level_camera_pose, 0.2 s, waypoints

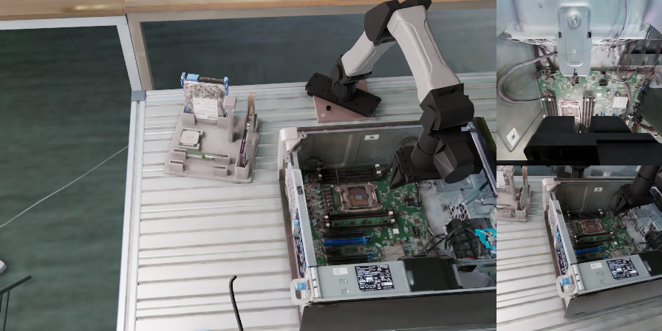R 314 992 682, -2 100 4, 8 4 -100, 1. Camera 1119, 0 80 59, 100 0 0
R578748421498600504508504400001

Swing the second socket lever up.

R581747421500600503508503400000
